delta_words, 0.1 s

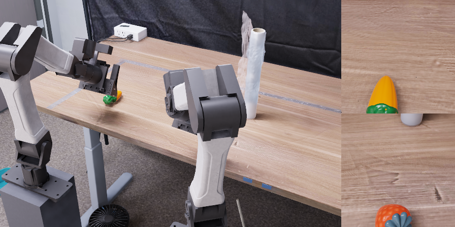R 84 718 1042, 45 60 66, 83 -2 -56, 74. L -219 717 1285, 35 56 75, 90 1 -43, 74. Camera 796, 0 53 85, 100 0 0

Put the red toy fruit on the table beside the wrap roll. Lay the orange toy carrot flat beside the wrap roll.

R left 7 down 1 near 7 tipnear 1 ccw 1 tipleft 2 L left 7 down 12 away 4 tipnear 1 cw 1 close 1
